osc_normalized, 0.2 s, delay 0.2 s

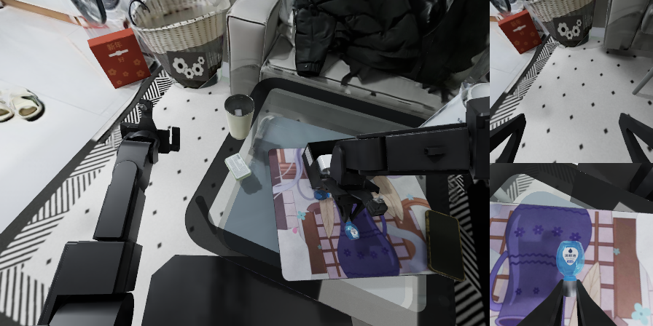R 371 -234 56, -61 -13 -79, -17 98 -3, 13. L 611 279 72, 83 11 -54, 3 -99 -15, 99. Base. Camera 216 23 581, 50 0 -87, 2 -100 2

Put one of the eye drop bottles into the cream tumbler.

[0.135, 0.158, 0.109, 0.032, -0.083, 0.076, 1.00, 0.000, 0.000, 0.000, 0.000, 0.000, 0.000, -0.99, 0.000, 0.000, 0.000]
